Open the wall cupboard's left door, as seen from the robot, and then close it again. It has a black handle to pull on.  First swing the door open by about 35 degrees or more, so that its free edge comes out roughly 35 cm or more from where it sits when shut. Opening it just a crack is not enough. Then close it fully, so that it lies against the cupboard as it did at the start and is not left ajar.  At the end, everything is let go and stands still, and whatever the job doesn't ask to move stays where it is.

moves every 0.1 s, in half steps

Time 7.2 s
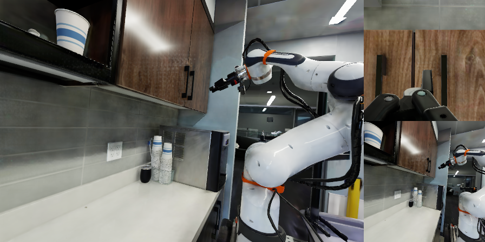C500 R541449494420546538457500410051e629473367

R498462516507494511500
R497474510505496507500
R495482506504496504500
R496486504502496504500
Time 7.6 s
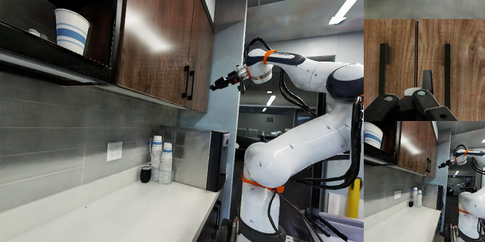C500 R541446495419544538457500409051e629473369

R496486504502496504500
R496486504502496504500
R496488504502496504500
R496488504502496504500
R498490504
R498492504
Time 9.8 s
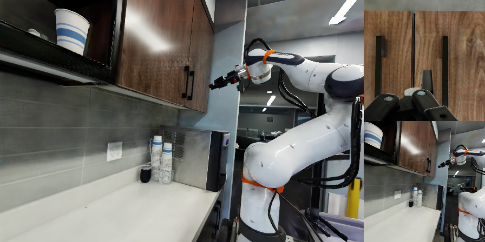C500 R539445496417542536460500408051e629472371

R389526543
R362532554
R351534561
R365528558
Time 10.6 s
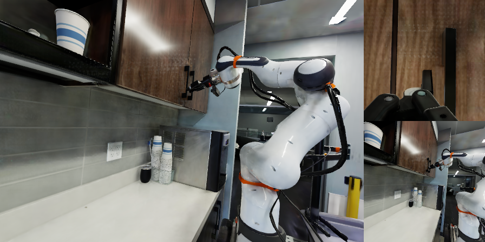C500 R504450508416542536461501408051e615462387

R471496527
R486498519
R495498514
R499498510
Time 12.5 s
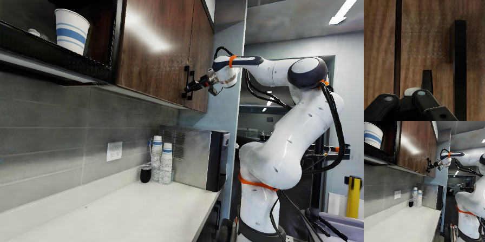C500 R501450510417542537460500409051e612461389

R500500502500500500460
R500500502500500500460
R500500502500500500460
R500500502500500500462
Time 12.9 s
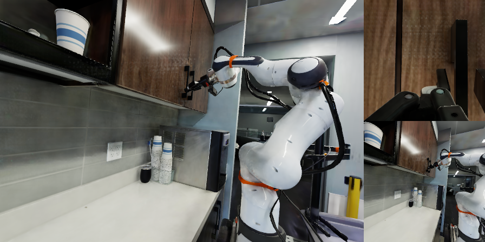C500 R501450511417542537460500409023e612461389

R500500502500500500472
R500500500500500500482
R498500500500500500490
R498500500500500500490
R498500500500500500490
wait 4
R507500495
R515500491500504500490
R540500478500508500490
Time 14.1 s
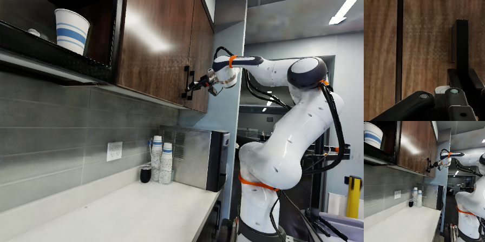C500 R501450511417542537459500409011e612461388

R564500466500514500490
R601502442500524500490
R628502425502530500490
R644502408502534500490
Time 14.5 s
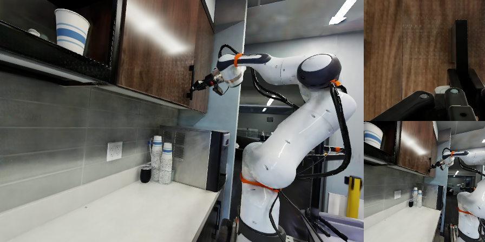C500 R512450505421543544451498413011e616462378

R651502397504536500490
R648502389506536501490
R643502384506536501490
R637502379506536499490
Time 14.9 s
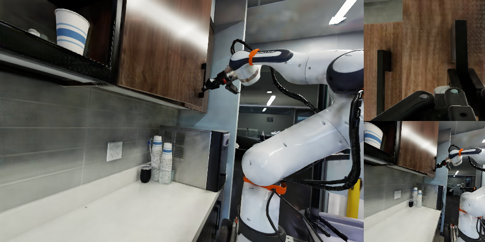C500 R530450492429543556437498422011e621468355

R632502375506536499490
R626502370506536499490
R622502366506536499490
R615502359504536496490
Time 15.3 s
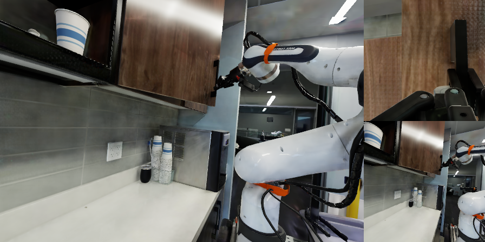C500 R544450478437543565427498431011e620478336

R611502357504538496490
R604502352506538497490
R598502349506540497490
R582502364506536497490
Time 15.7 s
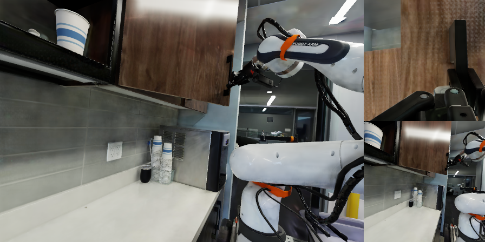C500 R560450456450544574416497445011e613494315

R569502378506532497490
R549502411506526497490
R535504437507520495490e447560450
R522504464507514495490e459536466
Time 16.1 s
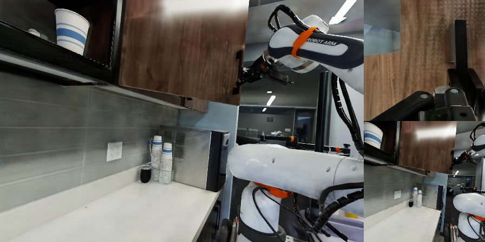C500 R566450443457543579412498453011e607506305

R514504481505512494490
R511504491502510496490
R509504493502508496490
R509504493502508496490
R509504493502508496490
R509504493502508496490
R509504493502508496490
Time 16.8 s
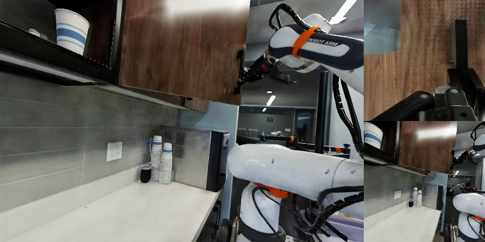C500 R567450442458542580411498454011e606507304

R509504495502508496490
R509504495502508496490
R506504497500506496490
R506504501
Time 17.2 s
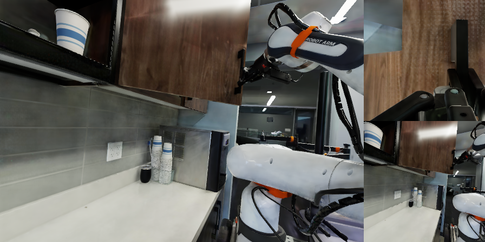C500 R567450441461542582410500457011e603508303

R504504502
R496504518500498500490
R491504533500494500490
R476504562500486500490
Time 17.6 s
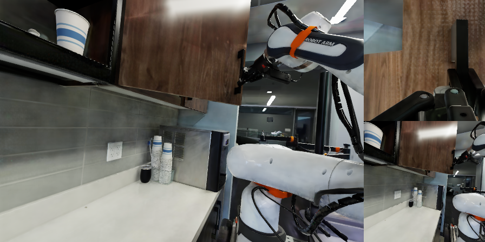C500 R567450442461542582410500457011e604507304

R460504590500480498490
R441504619500472498490e555398574
R427504637498468498490e564378599
R415504646498464498490
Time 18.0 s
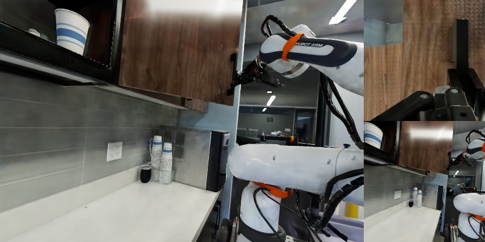C500 R560450455452540578415500448011e610497311

R406504649496462496490
R399504644496462496490
R393504642496462496490
R387502635496462496490
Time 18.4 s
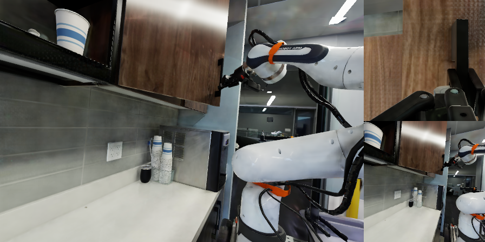C500 R548450474439540569425499434011e618482330

R382502631496462496490
R377502624497464494490
R373502618499464494490
R372502609499466494490
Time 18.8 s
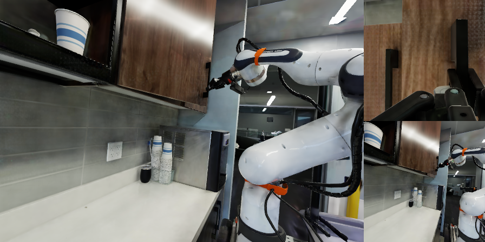C500 R532450490429541557437499422011e621470352

R373502601501466494490
R378502588501470494490
R385502579501472494490
R397502566501476494490
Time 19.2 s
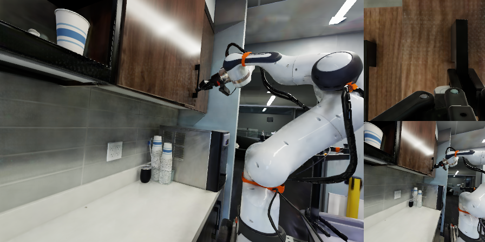C500 R517450502422541547448499415011e618463371

R406502557501478494490
R419502546501480494490
R430502537501482494490
R441502530501484494490
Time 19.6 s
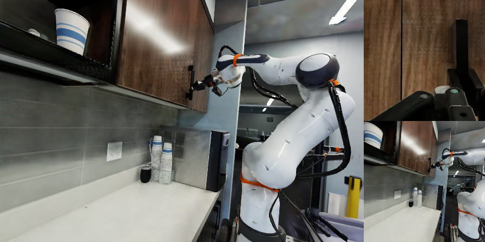C500 R507450508418541541455499411011e614460382

R447502527501486494490
R451502523501486494490
R454502519501488494490
R458502518503488494490
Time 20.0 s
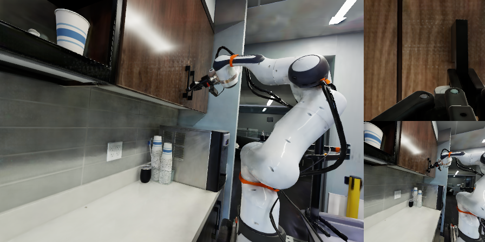C500 R502450510417541537458499409011e611460386

R462502516502490496490
R469502513502492496490
R475502509502492496490
R483502506502496496490
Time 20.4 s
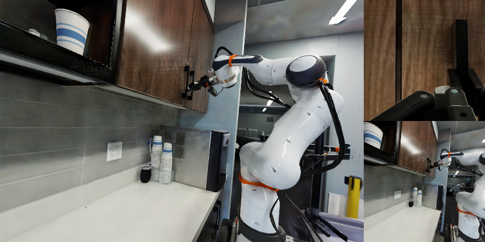C500 R501450511416541536460498408011e610459388

R492502501502498496490
R492502501
R492502501
R492502501
R492502501
R492502501
R492502501
R492502501
R492502501
R492502501500500496540
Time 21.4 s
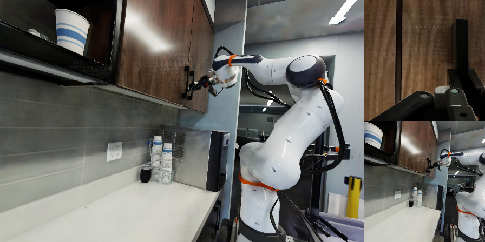C500 R501450511416541536460499408011e610459388

R492502501500500496540
R492502501500500496539
R492506499498498498529
R492508497498498498520
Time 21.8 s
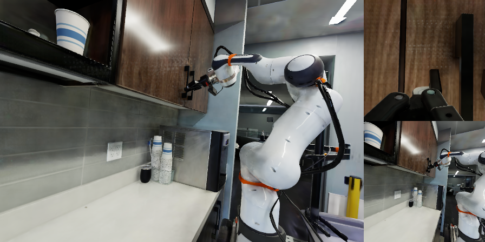C500 R501449512417542537460501409044e609459388

R492510495498498498511
R493510493
R493510491
R493510491
R493508491
R493508491
R493510491
R493510491
R493510491
R512510483
R531510475
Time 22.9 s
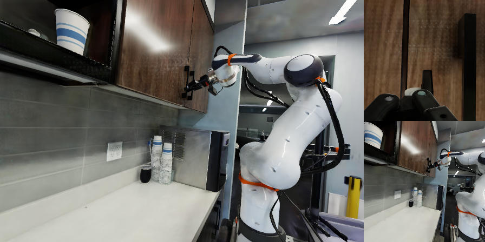C500 R502449512417542538459501409050e609459387

R565510458
R593508439
R606508427498494502500
R609508419498492504500
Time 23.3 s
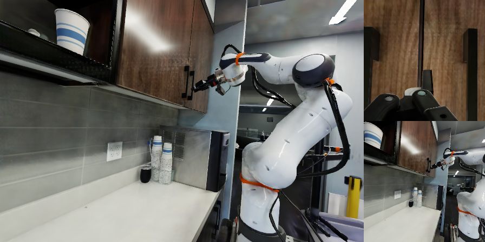C500 R513449510419543539457501410050e613460382

R584510424498492504500
R559512432500492502500
R526514446500492502500
R502516458500494500500
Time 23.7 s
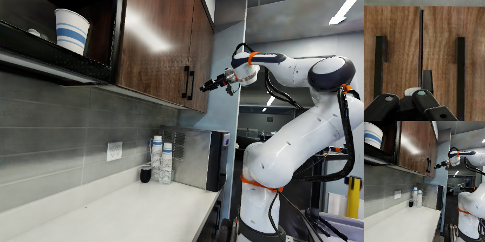C500 R527448504418542538458501409050e621465375

R489516467498494500500
R487514472
R491512475
R492510477
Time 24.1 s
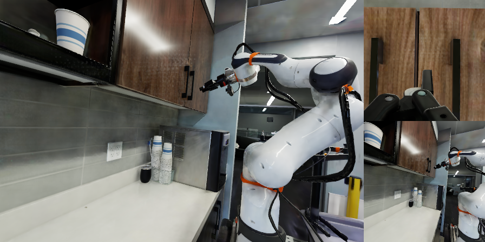C500 R526449503417542538459500409050e622466375

R492510477
R492510477
R492510477
R492510477
R494510479
R498506484
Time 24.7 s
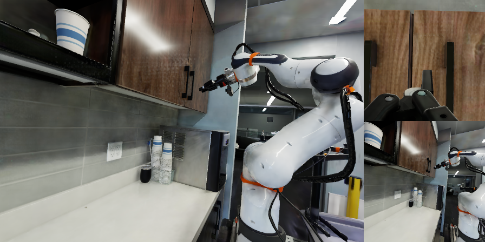C500 R525450502417543536460501408050e622466375

R501502488
R501500492
R501500494
R498502496
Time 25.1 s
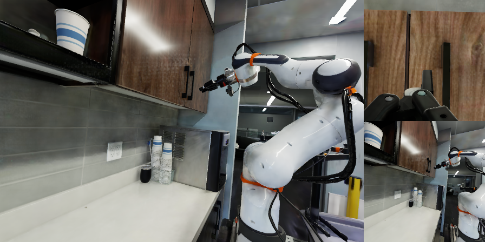C500 R526450500417542536461501408050e623467374

hold
hold
hold
hold
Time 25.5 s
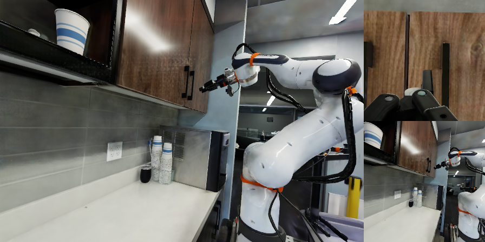C500 R525450500417542536461501408050e623467374

done
